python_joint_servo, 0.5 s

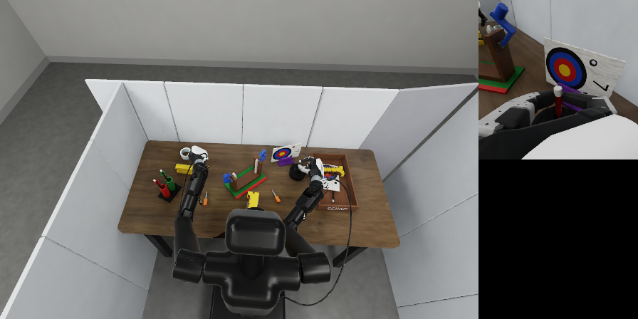R joints -37 6 -46 5 -64 14 43, 585 -279 115, 60 71 -36, 77 -64 1, 8, tips -5 129 178, -4 155 174, -14 122 115, -33 124 111, -52 127 109. L joints -32 15 -9 16 97 -3 -55, 588 287 78, 5 40 -91, 99 -12 0, 52, tips 10 104 184, 8 176 179, 17 124 115, 36 124 110, 55 128 108. Camera -186 30 1253, 57 1 -82, 1 -100 -1
right.servo_j([-0.651, 0.108, -0.806, 0.087, -1.122, 0.250, 0.755])
right.gripper.move(0.008)
right.move_thumb(-0.005, 0.129, 0.178)
right.move_index(-0.004, 0.155, 0.174)
right.move_middle(-0.014, 0.122, 0.115)
right.move_ring(-0.033, 0.124, 0.111)
right.move_little(-0.052, 0.127, 0.109)
left.servo_j([-0.557, 0.265, -0.159, 0.271, 1.690, -0.053, -0.955])
left.gripper.move(0.052)
left.move_thumb(0.010, 0.104, 0.184)
left.move_index(0.008, 0.176, 0.179)
left.move_middle(0.017, 0.124, 0.115)
left.move_ring(0.036, 0.124, 0.110)
left.move_little(0.055, 0.128, 0.108)

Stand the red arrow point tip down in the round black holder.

right.servo_j([-0.647, 0.116, -0.829, 0.116, -1.114, 0.215, 0.734])
right.gripper.move(0.000)
left.gripper.move(0.050)
left.move_index(0.008, 0.177, 0.179)
